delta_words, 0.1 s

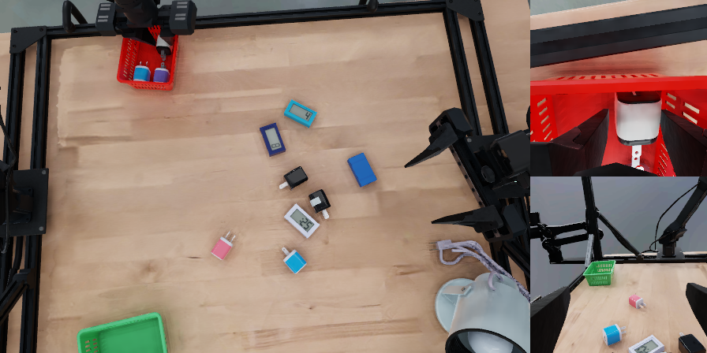R 220 502 88, -94 -2 -33, -33 8 94, 80. L -215 690 435, 13 99 -4, 99 -13 -7, 34. Camera 722, 0 98 21, 100 0 0

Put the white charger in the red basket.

R right 0 tipaway 0 L up 5 away 1 tipaway 0 open 10
